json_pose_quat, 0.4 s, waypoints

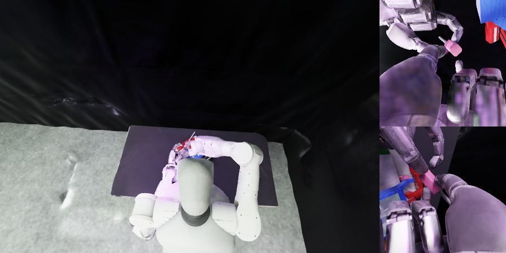R 485 71 174, 20 78 -59, -11 62 78, 16, tips -36 -83 196, -34 -105 195, -18 -75 99, 1 -78 91, 19 -87 80. L 464 96 168, 70 -72 4, 67 63 -41, 31, tips -44 77 197, -42 115 198, -17 75 101, 3 76 93, 21 82 84. Camera -86 36 1324, 53 2 -85, 8 -100 2
{"right": {"position": [0.485, 0.071, 0.174], "rotation": [0.117, -0.007, 0.891, 0.438], "gripper": 0.016, "thumb": [-0.036, -0.083, 0.196], "index": [-0.034, -0.105, 0.195], "middle": [-0.018, -0.075, 0.099], "ring": [0.001, -0.078, 0.091], "little": [0.019, -0.087, 0.080]}, "left": {"position": [0.464, 0.096, 0.168], "rotation": [0.591, 0.131, 0.681, -0.412], "gripper": 0.031, "thumb": [-0.044, 0.077, 0.197], "index": [-0.042, 0.115, 0.198], "middle": [-0.017, 0.075, 0.101], "ring": [0.003, 0.076, 0.093], "little": [0.021, 0.082, 0.084]}}

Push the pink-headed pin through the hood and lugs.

{"right": {"rotation": [0.116, -0.007, 0.891, 0.438], "gripper": 0.009}, "left": {"position": [0.473, 0.086, 0.169], "rotation": [0.590, 0.131, 0.681, -0.412], "gripper": 0.033, "index": [-0.042, 0.114, 0.197]}}
